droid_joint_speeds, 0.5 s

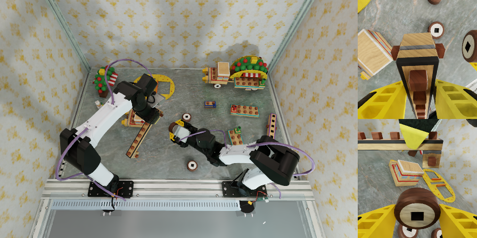R joints 54 84 23 49 4 -29, 242 13 146, 62 75 -21, 74 -47 49, 51. L joints -28 92 87 -72 6 6, 274 120 191, 14 -20 -97, -62 -78 7, 31. Camera -165 3 954, 49 -1 -87, 0 -100 1

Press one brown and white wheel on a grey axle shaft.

[-0.01, 0.13, 0.09, 0.04, -0.01, 0.01, 0.91, 0.00, 0.00, 0.00, 0.00, 0.00, 0.00, 1.00]
